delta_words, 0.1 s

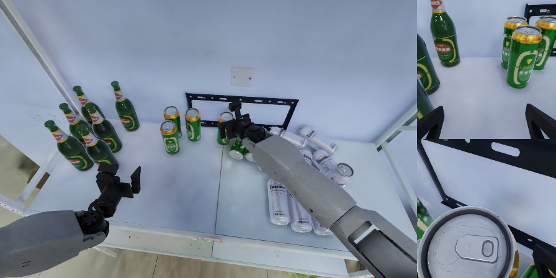R 89 645 594, -34 50 80, 92 0 40, 89. L -273 613 352, 11 24 97, 99 1 -12, 80. Base. Head 8 52. Camera 767, 0 79 62, 100 0 0

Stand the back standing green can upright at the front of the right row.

R left 7 up 1 near 1 tipaway 0 open 1 L right 0 tipaway 0 open 1 B500500500
